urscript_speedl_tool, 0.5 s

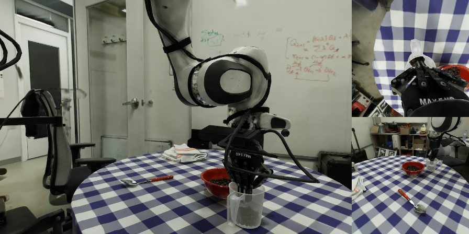R 164 234 488, -1 100 -1, -60 0 80, 7. Camera 294, 0 8 100, 100 0 0

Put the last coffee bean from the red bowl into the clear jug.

speedl(in_tool([-0.001, -0.001, -0.002, 0.00, 0.00, 0.00]), a=5)
rq_move(255)
